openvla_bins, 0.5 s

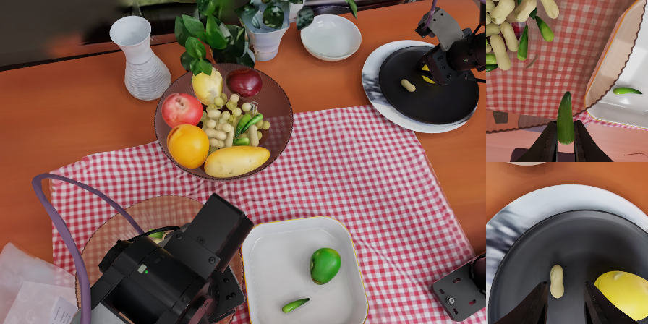R 380 -205 772, -27 -7 96, 79 -59 18, 26. L -44 198 518, 13 41 90, 87 -48 9, 11. Camera 698, 0 -42 -91

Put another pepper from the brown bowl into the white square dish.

128 128 128 128 128 128 71 146 123 128 143 155 191 16
